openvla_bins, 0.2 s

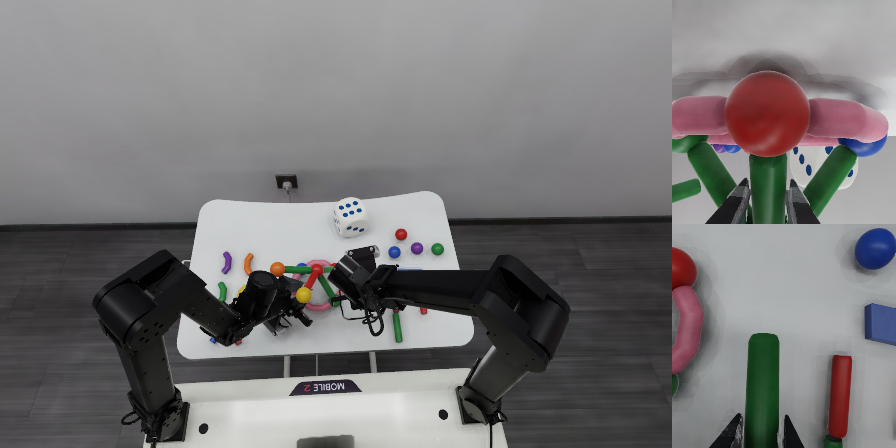R 77 157 899, 6 11 99, 98 -20 -3, 16. L -74 157 934, 56 -14 81, -70 -60 38, 17. Camera 925, -1 -54 -84

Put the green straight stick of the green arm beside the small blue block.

145 138 150 154 138 165 0 128 128 128 128 128 128 0
